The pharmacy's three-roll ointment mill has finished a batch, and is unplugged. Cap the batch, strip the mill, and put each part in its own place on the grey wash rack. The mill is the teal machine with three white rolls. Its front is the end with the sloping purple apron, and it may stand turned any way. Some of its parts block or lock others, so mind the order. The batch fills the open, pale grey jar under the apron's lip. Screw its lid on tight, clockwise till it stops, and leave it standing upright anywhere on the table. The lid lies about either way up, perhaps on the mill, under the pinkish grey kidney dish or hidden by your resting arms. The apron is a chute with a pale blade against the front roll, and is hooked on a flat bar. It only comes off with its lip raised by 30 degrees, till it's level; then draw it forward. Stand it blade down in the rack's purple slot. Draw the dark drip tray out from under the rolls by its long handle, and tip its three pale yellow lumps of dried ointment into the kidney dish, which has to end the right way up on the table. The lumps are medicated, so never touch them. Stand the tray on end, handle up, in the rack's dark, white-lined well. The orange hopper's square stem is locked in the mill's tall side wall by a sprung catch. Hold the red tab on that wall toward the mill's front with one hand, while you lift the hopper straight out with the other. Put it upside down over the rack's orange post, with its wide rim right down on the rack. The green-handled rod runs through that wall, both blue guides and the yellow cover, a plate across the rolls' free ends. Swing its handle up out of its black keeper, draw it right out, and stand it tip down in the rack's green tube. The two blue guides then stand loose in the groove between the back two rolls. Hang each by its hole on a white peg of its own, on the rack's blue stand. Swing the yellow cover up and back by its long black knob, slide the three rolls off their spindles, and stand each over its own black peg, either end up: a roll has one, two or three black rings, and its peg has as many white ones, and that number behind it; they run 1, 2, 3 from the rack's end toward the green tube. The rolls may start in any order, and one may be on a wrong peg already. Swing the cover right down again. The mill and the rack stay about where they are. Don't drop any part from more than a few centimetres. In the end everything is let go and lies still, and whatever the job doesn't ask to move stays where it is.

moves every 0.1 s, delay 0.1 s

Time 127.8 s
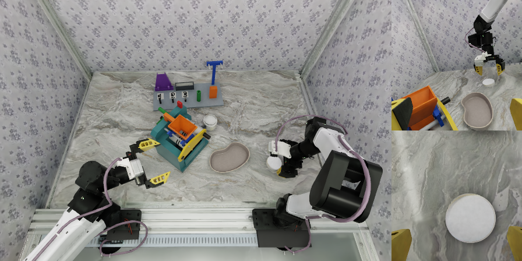C559 R581702333467594507519500598084 L477649317594492534535528411085

R512500512500506500500
R511499511501505500500
R509499509501504499500
R507499507501503499500
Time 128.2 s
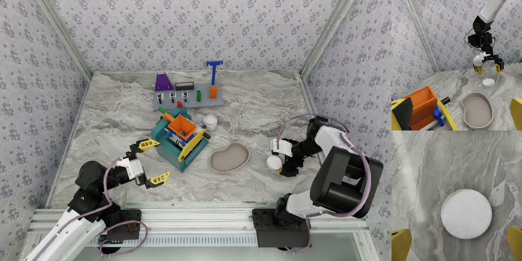C559 R583703334466594507522501598084 L477649317594492534535528411085

R507499507501503499500
R507499507501503499500
R507499507502503499500
R506499506
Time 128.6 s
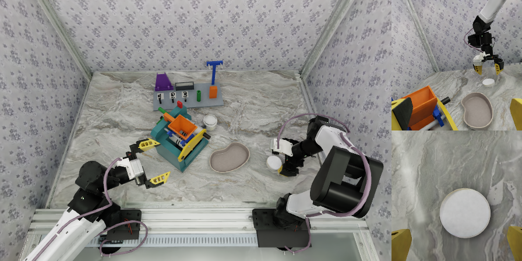C559 R583702335467594507523501597084 L477649317594492534535528411085

R504500504
R502500503
R501500501
hold
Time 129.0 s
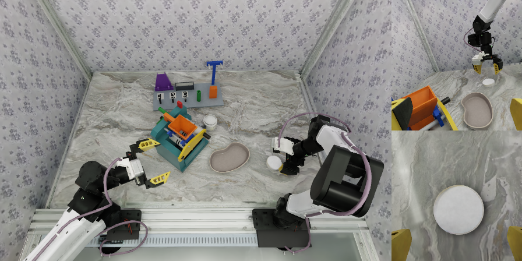C559 R584702336467594509524499597084 L477649317594492534535528411085

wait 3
R498503500
R496506501500498500500
R495509500
R494512499
R493514497
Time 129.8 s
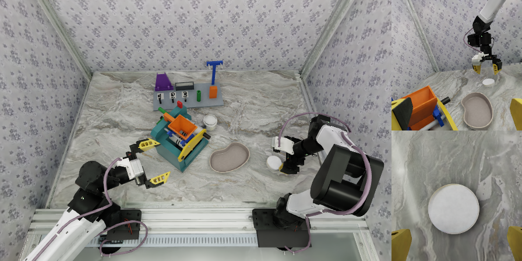C559 R585703337468594511525498597084 L477649317594492534535528411085

R491515495497499501500
R490516494497499501500
R490516495
R490516494
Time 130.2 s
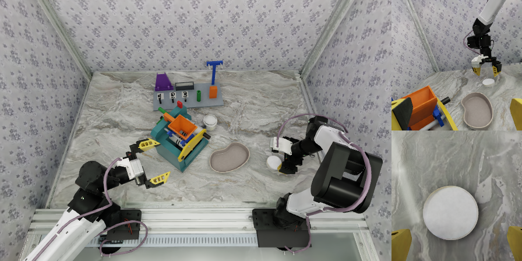C559 R584706338468594511525498597084 L477649317594492534535528411085

R490516495
R492512495
R492512495
R492513494
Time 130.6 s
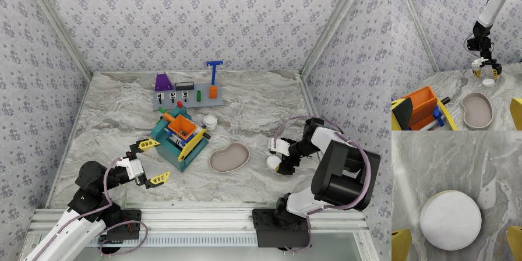C559 R583708338468594511526498597084 L477649317594492534535528411085

R491512493498498501500
R491513493498498501500
R491513494498498501500
R491512493498498501500
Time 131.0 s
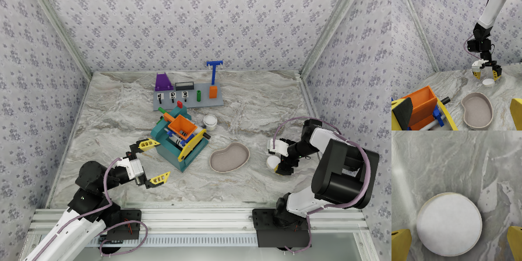C559 R583710338468594511526497597084 L477649317594492534535528411085

R492510493497498501500
R493507493498498501500
R493506493498498501500
R493506493498498501500
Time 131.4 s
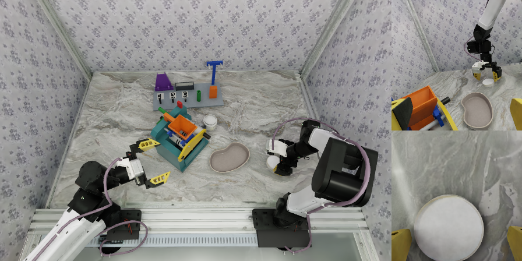C559 R583712338468594511525497597084 L477649317594492534535528411085

R493506492497498501500
R494505493498499501500
R496503495
R498501497
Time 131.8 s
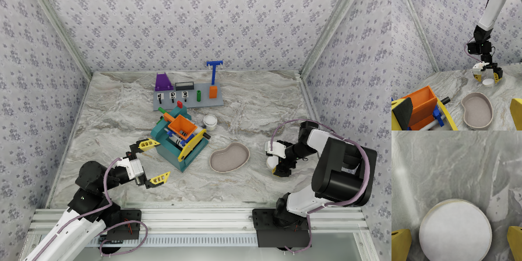C559 R581713337467594509524499597084 L477649317594492534535528411085

hold
hold
hold
R500499501500500500460
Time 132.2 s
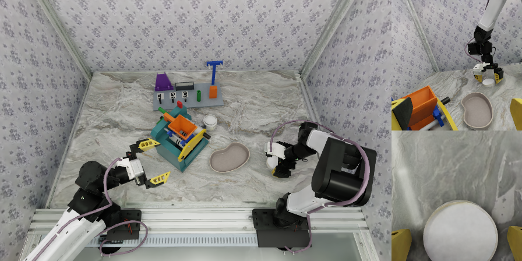C559 R581713336467594508524500597084 L477649317594492534535528411085

R500499501500500500460
R500499501500500500460
R500499500500500500460
R500499500500500500460
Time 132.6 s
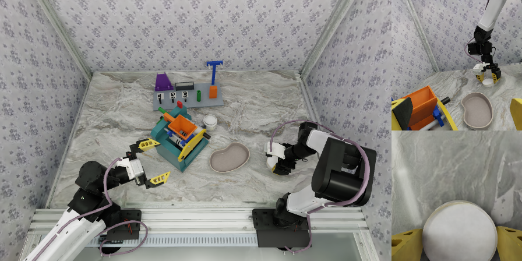C559 R581713336467594509524500597061 L477649317594492534535528411085

R500499500500500500460
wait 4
R500486500
R500472500
R494467507500498500490
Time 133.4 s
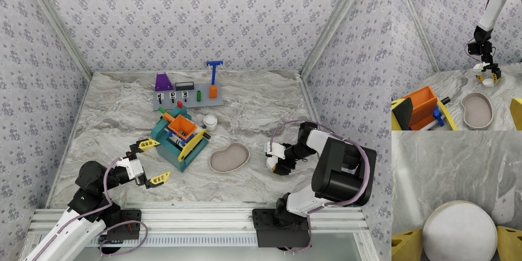C559 R581712336467594508524500597061 L477649317594492534535528411085

R487468513499497499490
R477476517497495500490
R472481519495496500490
R476485519495497500490
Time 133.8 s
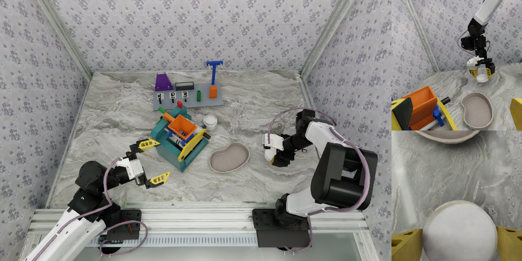C559 R574702344467594508517497598061 L477649317594492534535528411085

R476489521495498500490
R476490523495498500490
R474490526495497500490
R473491528496496500490
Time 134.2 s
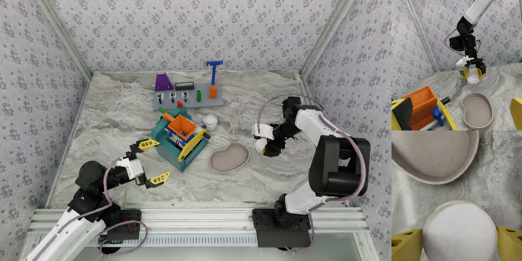C559 R565698352466594504511499599061 L477649317594492534535528411085

R473492527496496501490
R473493526496496501490
R472493526496496501490
R471494526496495501490
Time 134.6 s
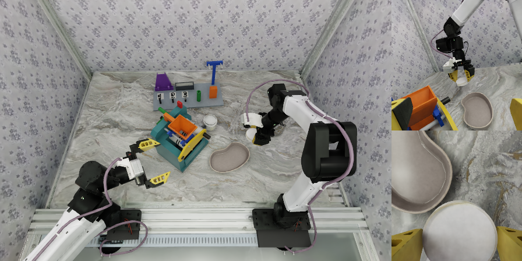C559 R557695361466594502505500600061 L477649317594492534535528411085

R471494525496495501490
R471495525497495501490
R470496525497495501490
R471497524497495500490
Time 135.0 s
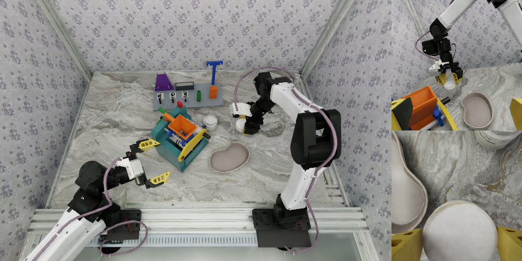C559 R546692373465593499498500600061 L477649317594492534535528411085

R470498524498496499490
R471500521499497498490
R475501519499498497490
R486504512498499497490
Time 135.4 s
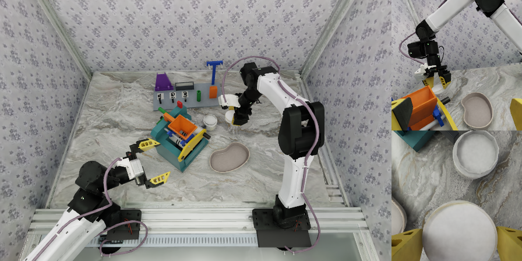C559 R535690381464593499492498600061 L477649317594492534535528411085

R490507510498500496490
R493509507498500496490
R490509509499500496490
R491510508500500496490
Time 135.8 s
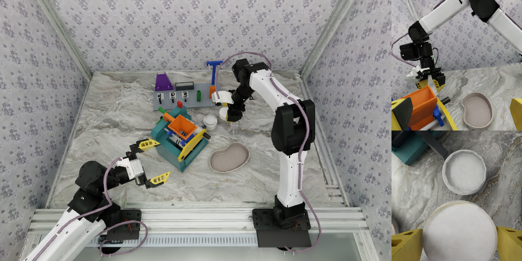C559 R530690384464593498490498600061 L477649317594492534535528411085

R496509507500501496490
R498510506500501496490
R498511506500501496490
R497512506500501496490
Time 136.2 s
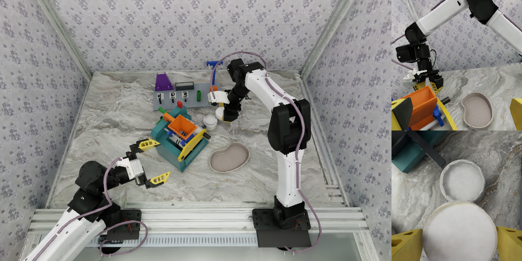C559 R528690384465593498490499600061 L477649317594492534535528411085

R495513506500501497490
R495512507501501497490
R498511508502501497490
R500509509502501497490
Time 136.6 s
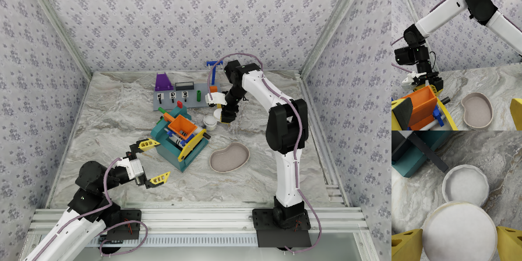C559 R525692383465594496490500600061 L477649317594492534535528411085

R501509510502501497490
R502509511502500497490
R502509511502500498490
R502508510502500498490
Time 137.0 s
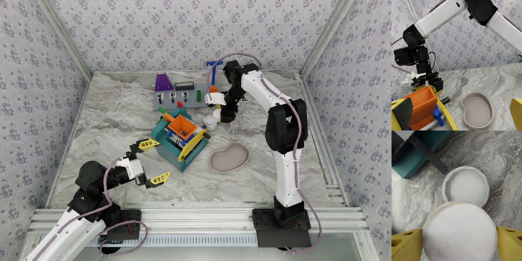C559 R525692384466594496491500600061 L477649317594492534535528411085

R502507507502500498490
R502503507503500499490
R501500506
R500500504
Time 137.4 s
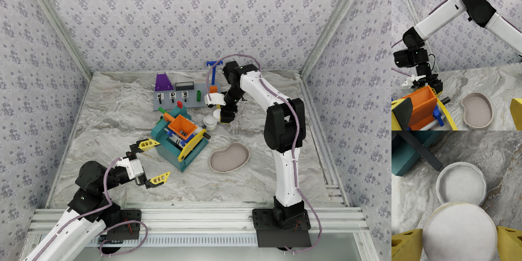C559 R526694385467595498491499600061 L477649317594492534535528411085

hold
hold
hold
hold
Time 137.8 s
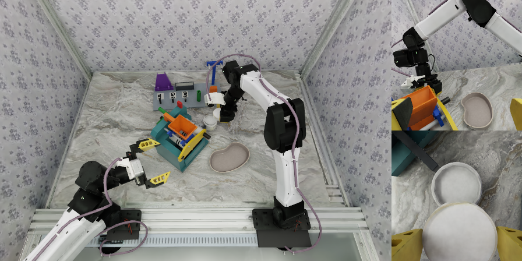C559 R525694386467594499491498600061 L477649317594492534535528411085

hold
R493502497
R484504496498500501490
R478505495
R475506495
R479504497
R483503499
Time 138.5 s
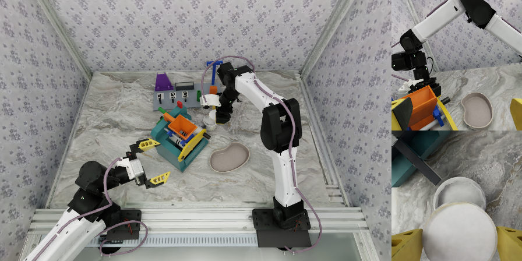C559 R519696384467594497489499599061 L477649317594492534535528411085

R487503500
R488504500
R489503500
R491505500
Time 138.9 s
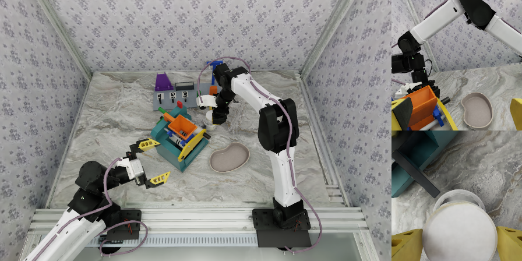C559 R517696384467594497490499599061 L477649317594492534535528411085

R494507500
R495508500
R496508499
R497508497
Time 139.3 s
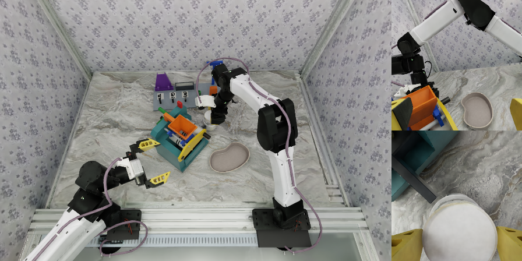C559 R516697386466594499490497599061 L477649317594492534535528411085

R498508495497501500490
R498508494496501500490
R498508494496501500490
R498508494496501500490
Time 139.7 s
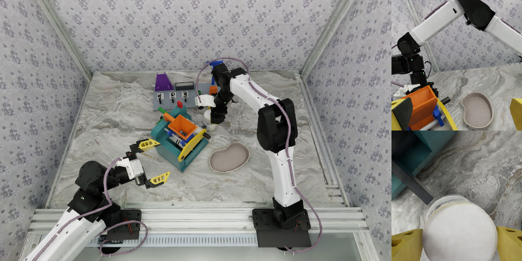C559 R516698386466594499490497599061 L477649317594492534535528411085

R498506494497501500490
R498504494
R498502496
R498499499
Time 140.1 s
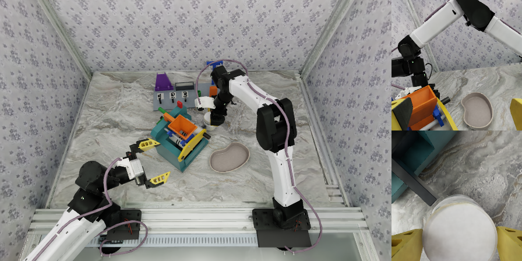C559 R516700385467594497491500600061 L477649317594492534535528411085

R499498500
R499498500
hold
hold
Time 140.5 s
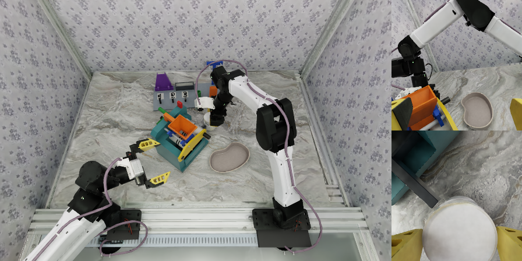C559 R515700384466594497491500600061 L477649317594492534535528411085

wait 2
R501501501
R502504502
R502506503
R502505503
R502503503
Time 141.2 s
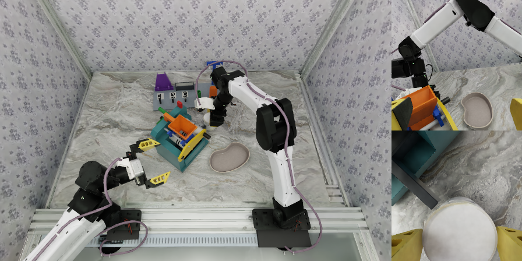C559 R515700384466594497491500600061 L477649317594492534535528411085

R502503502
R503503501
R503504501
R503504501
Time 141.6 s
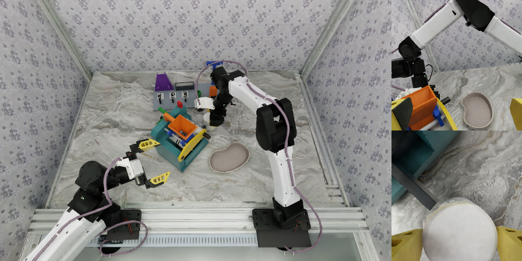C559 R515701385466594497491500600061 L477649317594492534535528411085

R502502501
R501502501
R501502500
R501502500
R501502500
R500502500
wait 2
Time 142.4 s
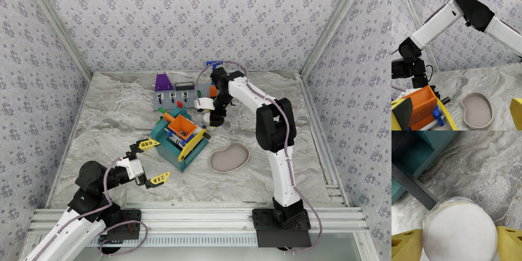C559 R515702384466594497491500600061 L477649317594492534535528411085

hold
R500498500
R500498500
R500498501501500500519
R500498500501500500519
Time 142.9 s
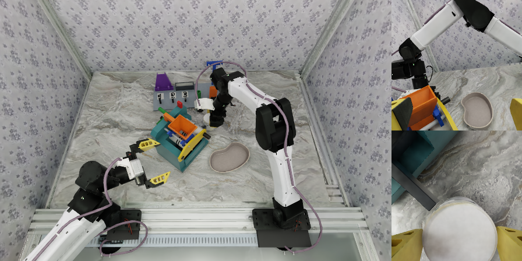C559 R515702384466594496491501600062 L477649317594492534535528411085

R500498500501500500517
R500498500
R500497501
R500497501
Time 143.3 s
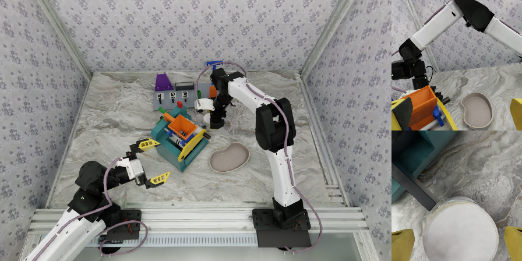C559 R515702384466594496491501600078 L477649317594492534535528411085

R500500501
R500504501
R500506501
R500507501
R500507502
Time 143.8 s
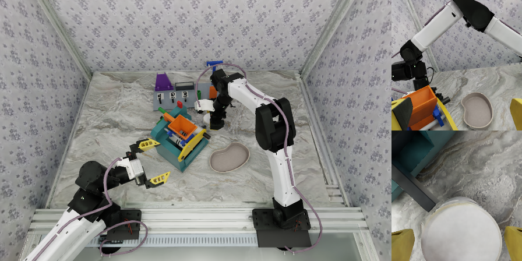C559 R515704384466594497491500600078 L477649317594492534535528411085

R500508502
R500506502
R500505502
R500504501
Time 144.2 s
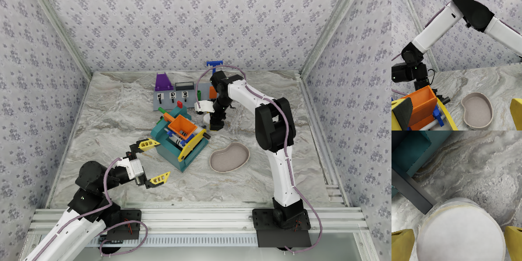C559 R515706384466594497491500600078 L477649317594492534535528411085

R500503501
R500503500
R501503500
R501503499
R501503500
R500502499
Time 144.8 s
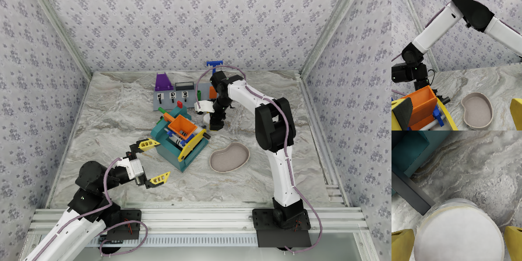C559 R515706385466594497491499600078 L477649317594492534535528411085

hold
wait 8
R501501501499500500460
R501501500499500500460
R500501500500500500460
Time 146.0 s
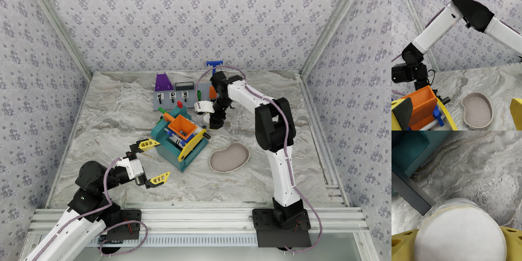C559 R515706385466594497491499600062 L477649317594492534535528411086

R500501500500500500460
R500501500499500500460
hold
hold
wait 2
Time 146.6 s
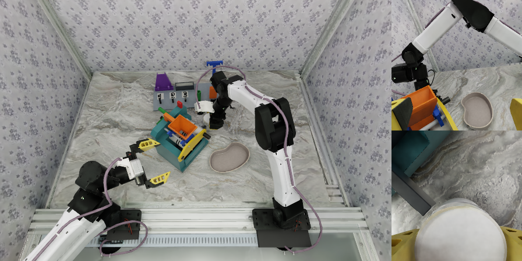C559 R515706385466594497491500600062 L477649317594492534535528411086

R502488500 L509504500499499499500
R504475501 L518508499498499498500
R514468497500498502490 L528514501498496498500
R525462492501496504490 L530517507499491497500
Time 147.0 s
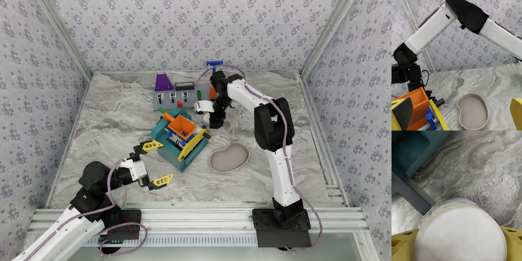C559 R515705385467594495490501600062 L482652314595494530531525408086

R531458483502494507490 L525511511501486496500
R531450474503493510490 L519503512504483494500
R524441470504492512490 L513492511506483492500
R514437467506490513490 L511489507507484492500
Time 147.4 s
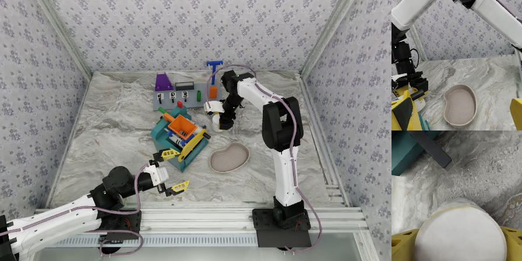C559 R527701380465593491487505599062 L493662314593501536535522409086

R510441463505489514490 L509490504506484492500
R510446458503489513490 L509493501505485493500
R508450454502490513490 L507495499504484494500
R506451452502490513490 L505495499503484494500
